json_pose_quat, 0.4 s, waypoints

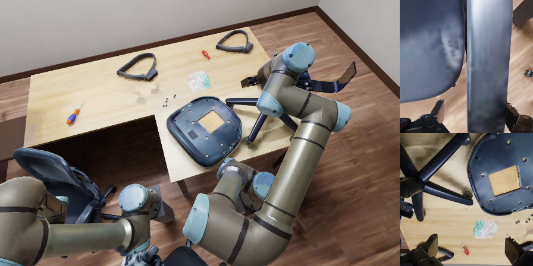R 379 -261 440, 50 9 -86, -20 98 -1, 87. L -155 713 -86, 0 -1 -100, -44 -90 1, 76. Camera -165 -5 1083, 46 -2 -89, -8 -100 -2
{"right": {"position": [0.379, -0.261, 0.440], "rotation": [0.261, -0.099, 0.960, 0.022], "gripper": 0.087}, "left": {"position": [-0.155, 0.713, -0.086], "rotation": [0.003, 0.974, -0.227, -0.001], "gripper": 0.076}}

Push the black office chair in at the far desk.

{"left": {"position": [-0.175, 0.787, -0.086], "rotation": [0.003, 0.953, -0.301, -0.001]}}
